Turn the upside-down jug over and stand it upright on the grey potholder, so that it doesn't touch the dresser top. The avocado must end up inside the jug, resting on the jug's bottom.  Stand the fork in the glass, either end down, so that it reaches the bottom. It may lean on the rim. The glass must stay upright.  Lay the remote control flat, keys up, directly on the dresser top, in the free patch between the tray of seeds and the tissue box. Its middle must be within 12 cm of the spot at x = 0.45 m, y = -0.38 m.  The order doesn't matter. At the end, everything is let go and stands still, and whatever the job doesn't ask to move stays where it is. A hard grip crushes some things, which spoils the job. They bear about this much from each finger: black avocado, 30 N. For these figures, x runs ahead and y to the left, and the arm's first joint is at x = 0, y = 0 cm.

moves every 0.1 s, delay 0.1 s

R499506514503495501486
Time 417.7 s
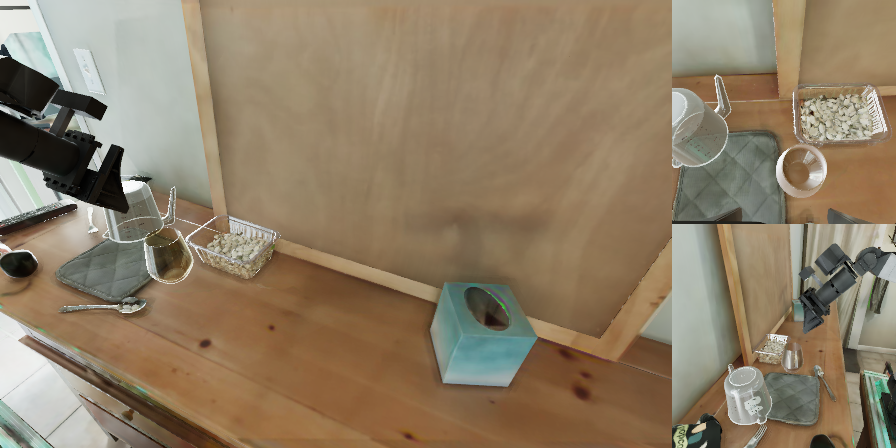C534 R401579379534569564589499455074

R497513528506491503486
R496520538508487504500
R495527544507484505492
R495529548507483505485
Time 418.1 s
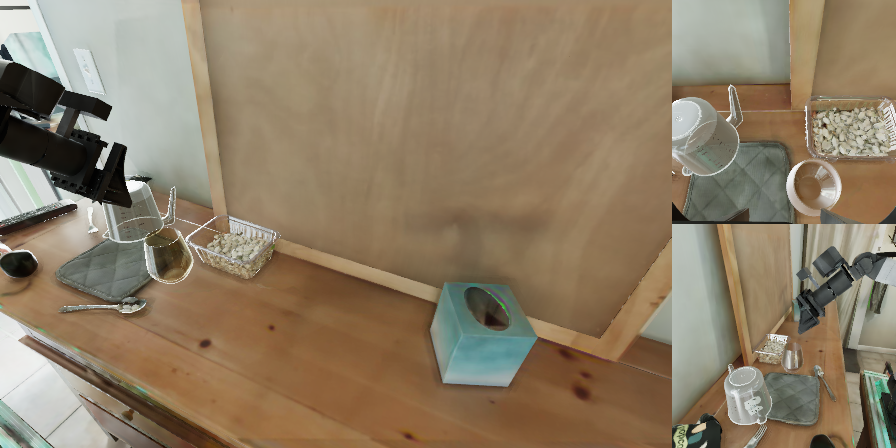C534 R400580385528564571592504461056

R496529550508483505500
R496530549509483505491
R496530548509482505485
R496529548509482504500
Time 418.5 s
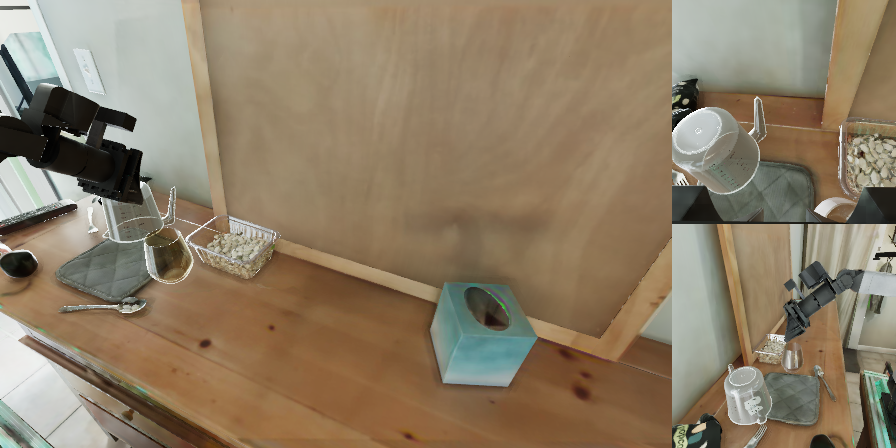C534 R398588398513559580596511476033

R497529548510483504496
R497530546510483504491
R496531545509483505500
R497524532506487504500
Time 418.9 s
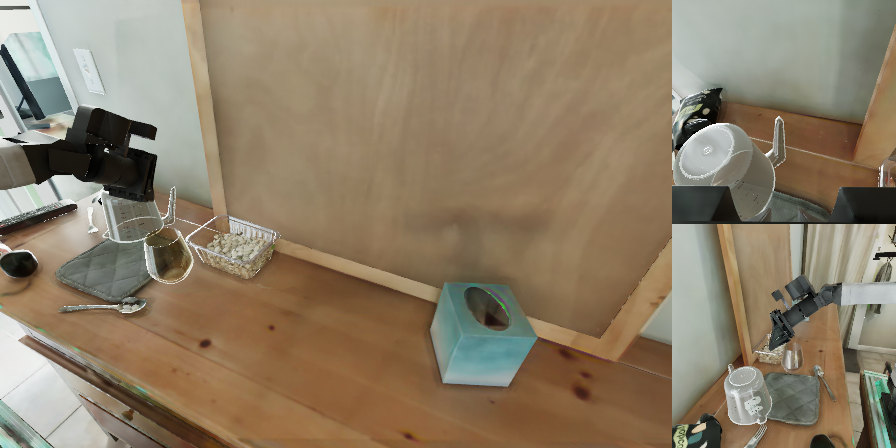C534 R397594410499552585598517491023

R497525531506487504500
R497524532508487503500
R497525537509486503500
R498525530506488503500
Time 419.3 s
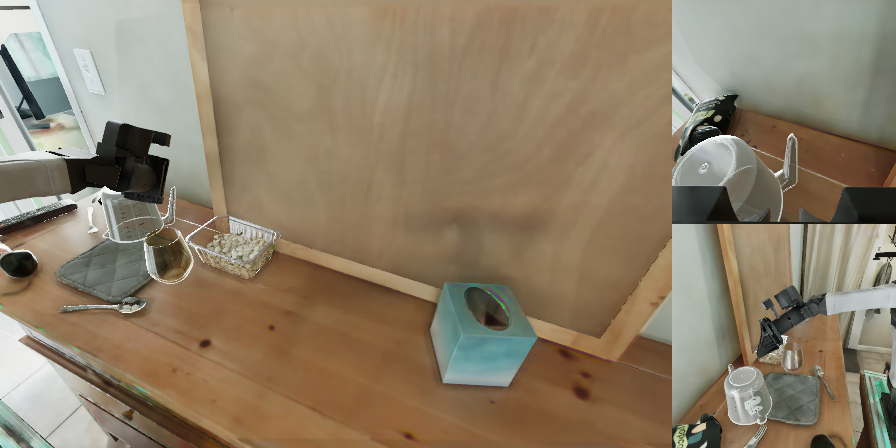C534 R396599421486545588598521505025

R498522526505489503500
R498514524506490502500
R498509524507491501500
R499510521506492501500
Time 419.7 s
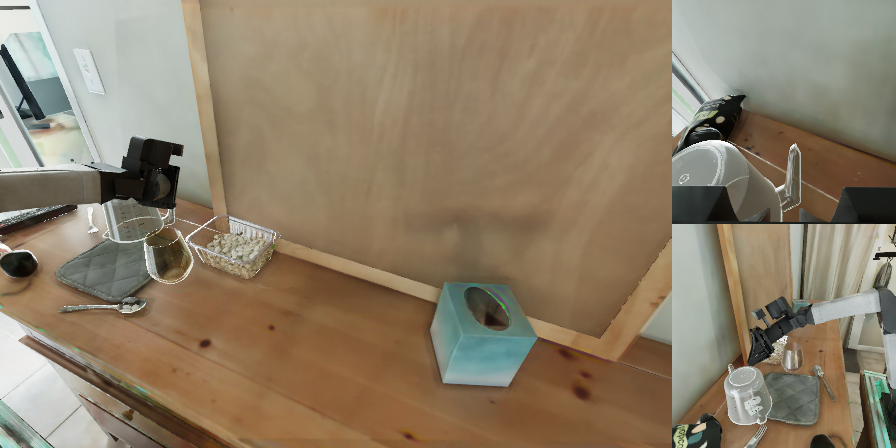C534 R395607430474539588595525517025

R498513517504493501500
R498514514503494501500
R498514512502495501500
R498513511502495501500
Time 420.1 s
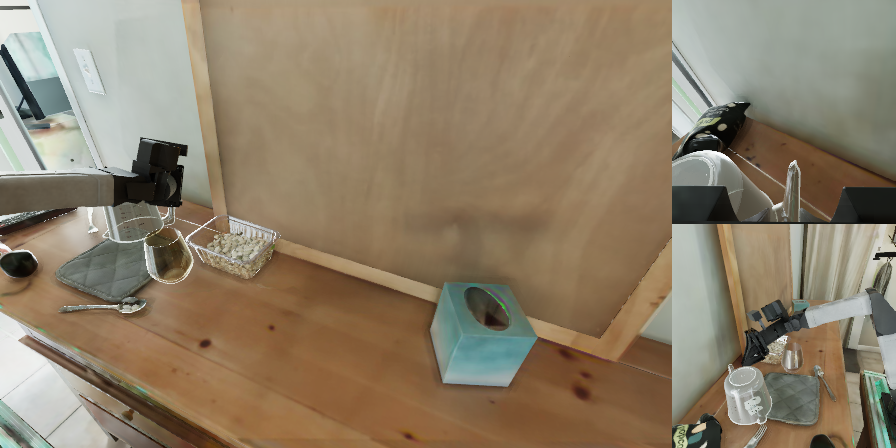C534 R395608434470534589594524523025

R499513511501496501500
R499514511501496502500
R499514509500497501500
R499513506499497501500
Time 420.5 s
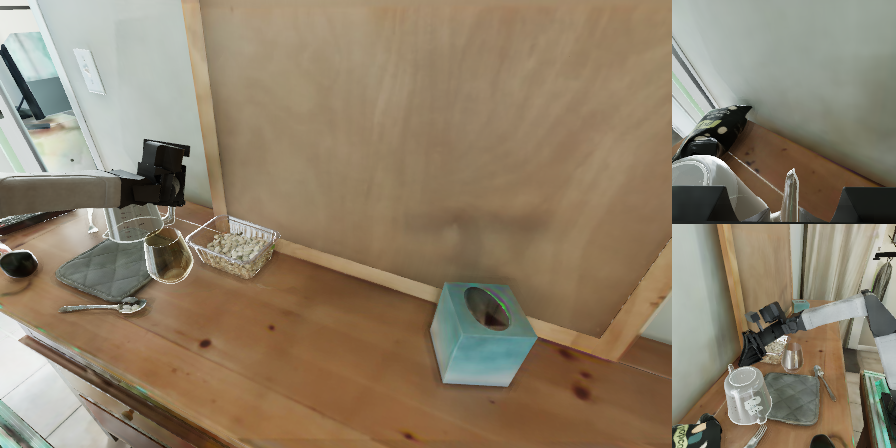C534 R395609437467532589593524527025

R499512504
R499511503
R499513502
R499514501
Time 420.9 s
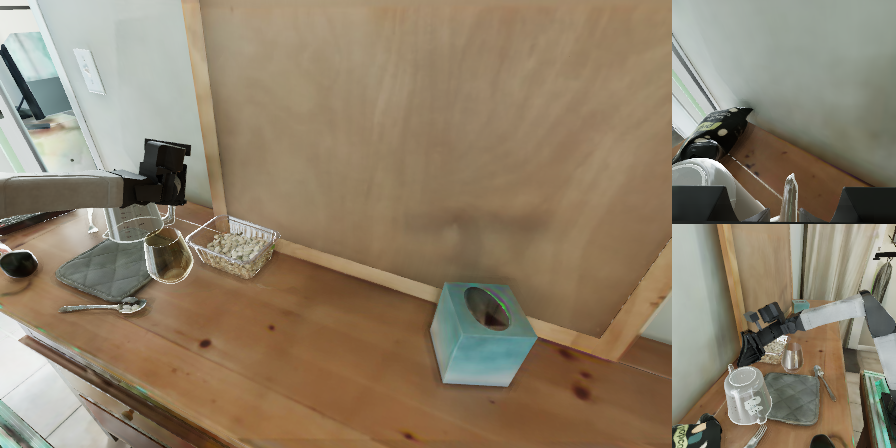C534 R395608437466531589593524528025

R500513501
R500509501
R500503500
hold
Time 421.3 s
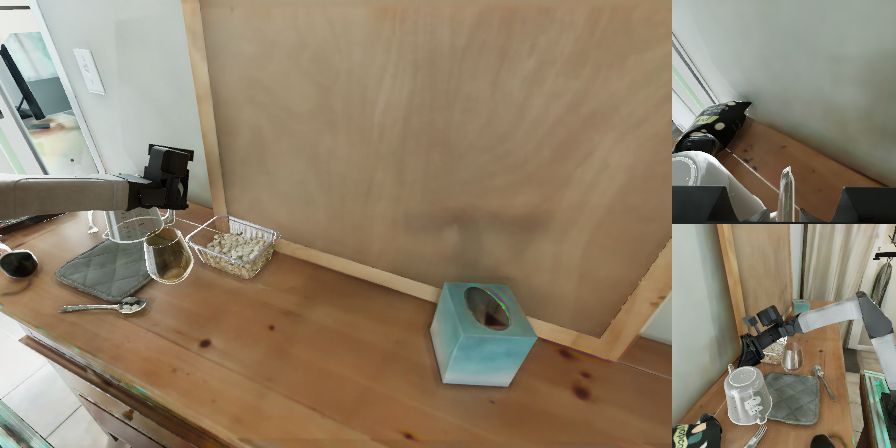C534 R395612438464532588593525528025

hold
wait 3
R497504503500502500500
R495508507500503499500
R495508507500504499500
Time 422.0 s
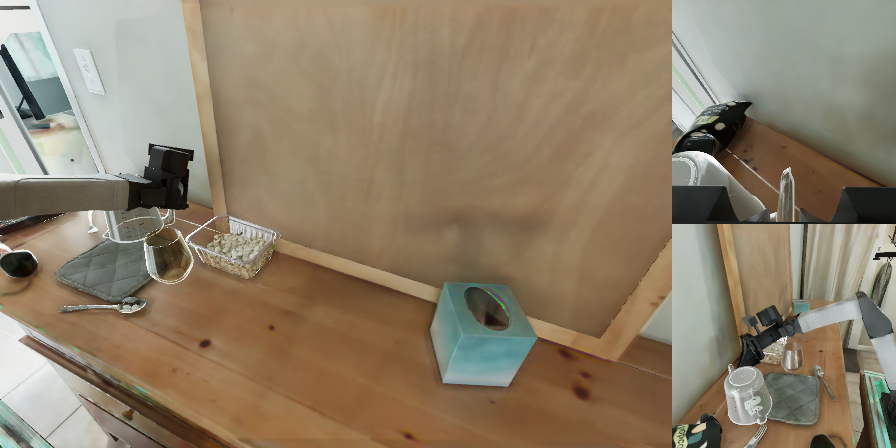C534 R395612438464532588592525529025

R495511509500503500500
R496514508499503500500
R498517508498503501500
R498518508498503501500
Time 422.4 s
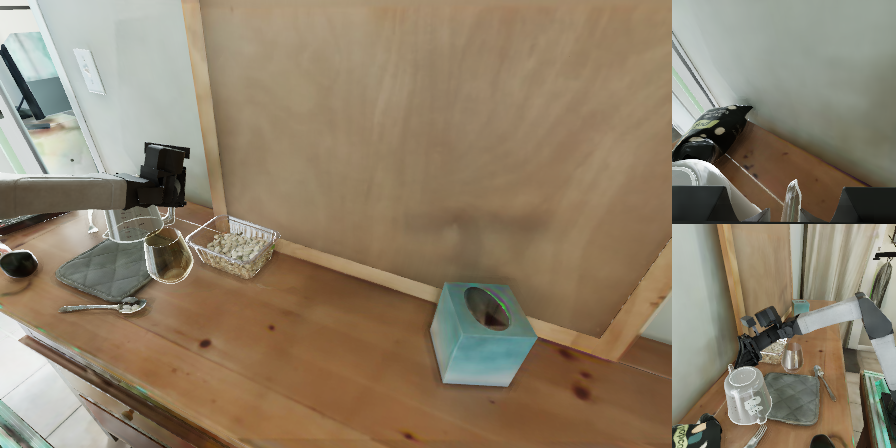C534 R393611440465531588593523529025

R498517508498503501500
R497513509
R498510508
R499507506
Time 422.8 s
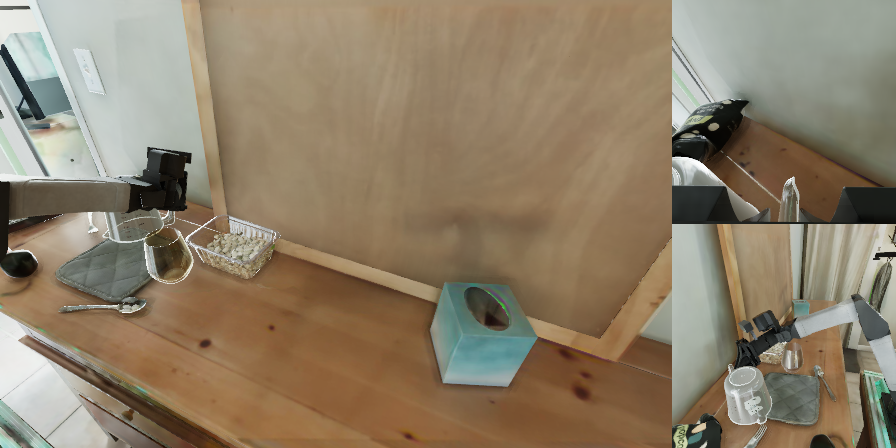C534 R392616442466533588593524528025

R500504505
R501503504
R501503504
R501503504
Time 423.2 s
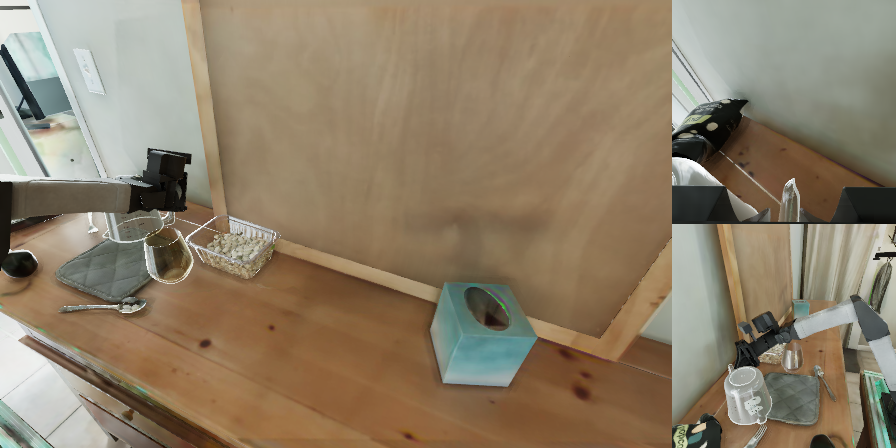C534 R392616442466533588593524527025

R500504503
R500504502500501501475
R499504500500500501475
R500503499500500500489
